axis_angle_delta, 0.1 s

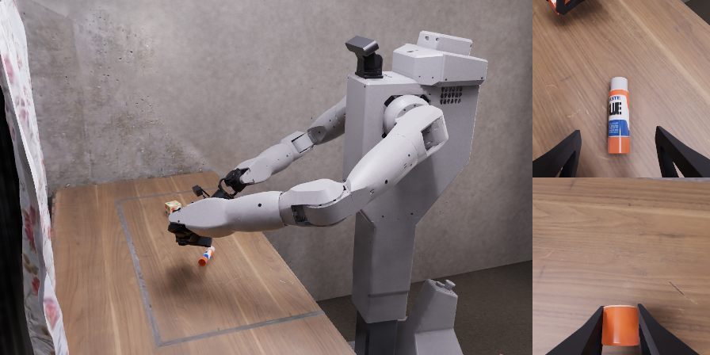R 658 -167 50, 74 18 -65, 24 -97 1, 26. L 659 65 92, -31 -69 -65, -91 41 1, 59. Base. Camera 757 1629 875, -18 -92 -34, -98 20 0

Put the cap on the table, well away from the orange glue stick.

right position: 3.0 -2.0 0.6; rotation: 0.10 -0.17 -0.98 4.9; gripper: 0.0
left position: 0.0 0.0 0.0; gripper: 6.0
base: 0.0 0.0 0.0
